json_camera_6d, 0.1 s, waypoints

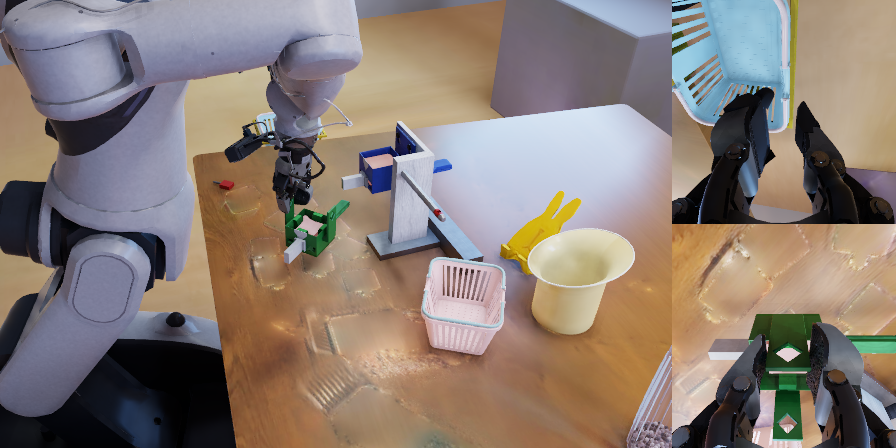R -88 -37 1262, -13 77 63, 48 -51 72, 30. L -147 -348 1764, 6 90 44, -26 -41 88, 15. Camera 822, 0 -81 -59
{"right": {"position": [-0.088, -0.037, 1.262], "rotation": [-0.869, -0.393, 0.300, 0.478, -0.509, 0.716], "gripper": 0.030}, "left": {"position": [-0.147, -0.348, 1.764], "rotation": [-0.964, 0.169, -0.207, -0.259, -0.408, 0.875], "gripper": 0.015}}

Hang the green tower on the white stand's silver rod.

{"right": {"position": [-0.085, -0.039, 1.260], "rotation": [-0.870, -0.385, 0.308, 0.478, -0.506, 0.717], "gripper": 0.013}, "left": {"position": [-0.146, -0.347, 1.762], "rotation": [-0.965, 0.166, -0.203, -0.256, -0.419, 0.871], "gripper": 0.016}}
